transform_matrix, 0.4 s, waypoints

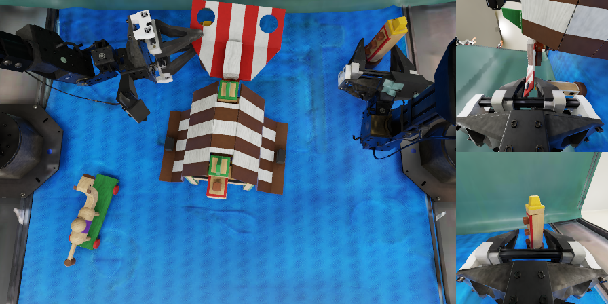R 220 -309 68, 99 -11 0, -11 -99 -3, 61. L 173 70 164, 26 -97 2, -8 -4 -100, 20. Camera -138 9 678, 20 0 -98, 1 -100 0
right matrix: -0.003 -0.110 0.994 0.220 -0.029 -0.993 -0.110 -0.309 1.000 -0.030 0.000 0.068; gripper: 0.061
left matrix: -0.963 -0.081 0.258 0.173 -0.255 -0.037 -0.966 0.070 0.088 -0.996 0.015 0.164; gripper: 0.020

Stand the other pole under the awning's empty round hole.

right matrix: 0.005 -0.118 0.993 0.221 -0.016 -0.993 -0.117 -0.315 1.000 -0.015 -0.007 0.067; gripper: 0.062
left matrix: -0.962 -0.082 0.261 0.173 -0.259 -0.037 -0.965 0.070 0.089 -0.996 0.014 0.164; gripper: 0.019
